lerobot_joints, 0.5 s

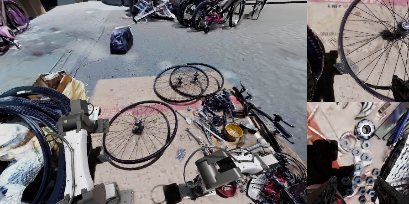R joints -82 77 46 -41 -8 -56, 59 -500 85, 17 -29 -94, -45 -87 18, 51. L joints 12 76 99 -84 6 10, 274 275 325, 48 0 -87, 2 -100 1, 94. Camera -119 8 894, 69 -5 -72, -9 -100 -2
{"right_j1.pos": -82.1, "right_j2.pos": 76.5, "right_j3.pos": 46.1, "right_j4.pos": -41.3, "right_j5.pos": -7.5, "right_j6.pos": -55.5, "right_grip.pos": 55, "left_j1.pos": 12.2, "left_j2.pos": 76.5, "left_j3.pos": 99.5, "left_j4.pos": -84.2, "left_j5.pos": 6.1, "left_j6.pos": 9.7, "left_grip.pos": 100}

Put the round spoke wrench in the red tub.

{"right_j1.pos": -76.4, "right_j2.pos": 103.3, "right_j3.pos": 68.3, "right_j4.pos": -48.0, "right_j5.pos": -9.5, "right_j6.pos": -91.6, "right_grip.pos": 56, "left_j1.pos": 12.2, "left_j2.pos": 76.5, "left_j3.pos": 99.5, "left_j4.pos": -84.2, "left_j5.pos": 6.1, "left_j6.pos": 9.7, "left_grip.pos": 100}
